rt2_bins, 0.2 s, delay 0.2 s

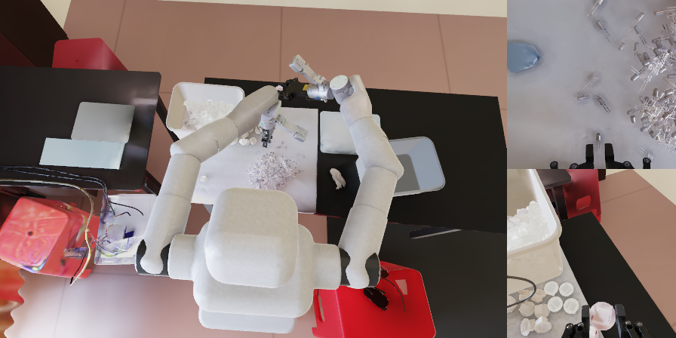R 644 -77 159, 34 75 -57, 91 -41 0, 28. L 490 -44 34, -3 -10 -99, -94 33 -1, 12. Camera -20 12 1219, 30 0 -95, 5 -100 2

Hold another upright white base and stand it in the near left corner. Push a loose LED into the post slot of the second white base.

0 128 128 128 128 128 128 210 129 128 127 128 128 128 213
